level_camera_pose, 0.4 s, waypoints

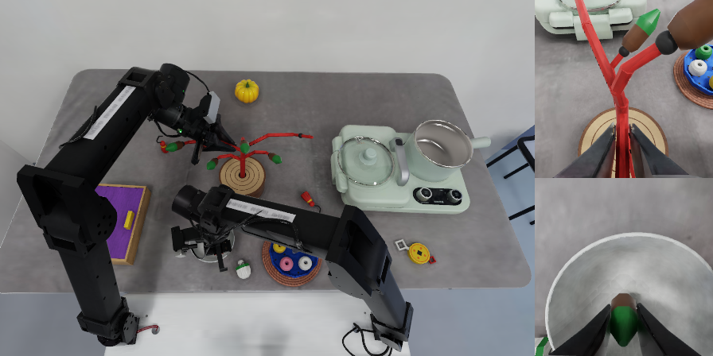R -103 722 190, -15 99 -4, -25 0 97, 19. L -64 573 385, 76 64 -8, -10 0 -100, 8. Camera 770, 4 89 46, 100 -4 0
R474681298485599496475500597019 L484643346576564492490500400008

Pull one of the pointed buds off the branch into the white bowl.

R474681297485599496475500597034 L483645346574567492490498400000
